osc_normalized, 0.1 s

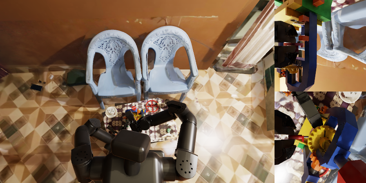R 333 -15 171, 41 -6 -91, 44 -86 26, 11. L 380 42 145, 86 -51 -2, 1 -1 100, 7. Camera 35 -27 1405, 43 2 -90, 2 -100 -1

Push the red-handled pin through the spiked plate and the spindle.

[0.006, 0.003, 0.004, 0.001, 0.002, 0.024, 1.00, 0.000, 0.000, 0.000, 0.000, 0.000, 0.000, 1.00]
